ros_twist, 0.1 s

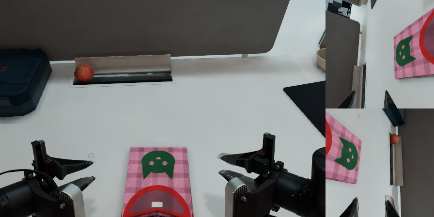R 223 -127 189, 66 65 -38, 48 2 88, 31. L 227 136 187, 59 -73 -33, -48 1 -88, 31. Camera -32 9 606, 71 -4 -71, -6 -100 0

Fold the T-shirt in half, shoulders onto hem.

right_twist: {linear: {x: 0.000, y: 0.000, z: 0.000}, angular: {x: 0.00, y: 0.00, z: 0.00}}
right_gripper: {position: 0.032}
left_twist: {linear: {x: -0.005, y: 0.003, z: -0.003}, angular: {x: 0.00, y: 0.00, z: 0.00}}
left_gripper: {position: 0.032}
